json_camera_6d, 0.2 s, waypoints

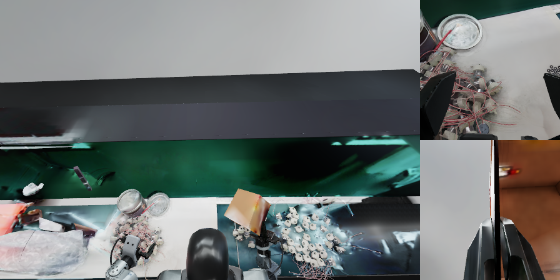R 236 380 845, -4 -100 -2, -68 2 74, 4. L -276 431 792, 28 -19 94, 95 21 -24, 82. Camera 1072, -2 -66 -75
{"right": {"position": [0.236, 0.380, 0.845], "rotation": [0.736, -0.042, 0.676, -0.676, 0.018, 0.737], "gripper": 0.004}, "left": {"position": [-0.276, 0.431, 0.792], "rotation": [0.151, -0.960, -0.235, 0.949, 0.207, -0.239], "gripper": 0.082}}

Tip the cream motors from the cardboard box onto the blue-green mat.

{"right": {"position": [0.191, 0.353, 0.853], "rotation": [0.696, -0.201, 0.689, -0.681, 0.117, 0.723], "gripper": 0.000}, "left": {"position": [-0.276, 0.431, 0.792], "rotation": [0.151, -0.960, -0.235, 0.949, 0.208, -0.238], "gripper": 0.082}}
